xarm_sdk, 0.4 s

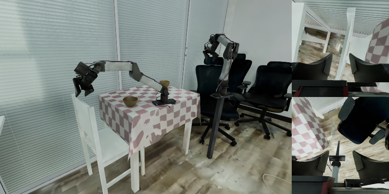R 272 -353 309, 47 0 -88, 1 -100 1, 87. L 24 930 132, 54 55 -63, 57 -80 -21, 61. Camera -967 801 434, 89 -31 -33, -32 -95 1
right.set_servo_cartesian([272.4, -352.7, 309.5, 179.5, -27.8, 0.7])
right.set_gripper_position(850)
left.set_servo_cartesian([24.0, 930.0, 132.5, -161.8, -48.0, 21.6])
left.set_gripper_position(593)

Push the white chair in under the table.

left.set_servo_cartesian([27.1, 921.6, 125.3, -167.2, -49.3, 25.2])
left.set_gripper_position(586)
